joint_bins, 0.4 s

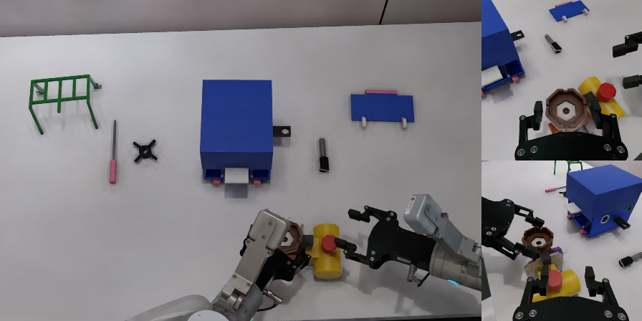R joints 31 76 -56 -100 61 -4 35, 442 -223 113, 50 79 -34, 84 -54 -1, 46. L joints -42 21 72 -110 -75 33 54, 440 -118 99, 71 -51 -50, -57 -82 2, 63. Camera 114 -25 1039, 45 -4 -89, -9 -100 0

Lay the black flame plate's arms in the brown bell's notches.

128 128 128 128 128 128 128 167 125 140 115 105 109 141 140 234
